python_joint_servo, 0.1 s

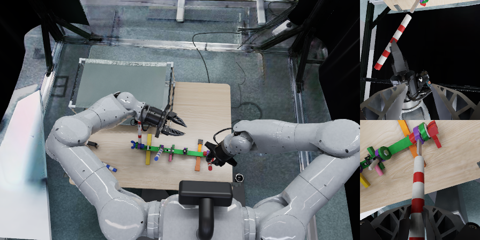R joints 29 -51 -56 -124 -160 5 -32, 249 -60 195, -15 36 -92, -50 -83 -25, 16. L joints -12 -45 51 -84 94 33 64, 360 61 285, -25 -92 -29, 97 -25 -4, 30. Camera -23 53 1304, 38 2 -92, 5 -100 0
right.servo_j([0.500, -0.895, -0.975, -2.170, -2.793, 0.086, -0.564])
right.gripper.move(0.016)
left.servo_j([-0.210, -0.785, 0.897, -1.457, 1.640, 0.567, 1.122])
left.gripper.move(0.030)

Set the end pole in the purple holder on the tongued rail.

right.servo_j([0.479, -0.901, -0.978, -2.152, -2.818, 0.096, -0.548])
right.gripper.move(0.001)
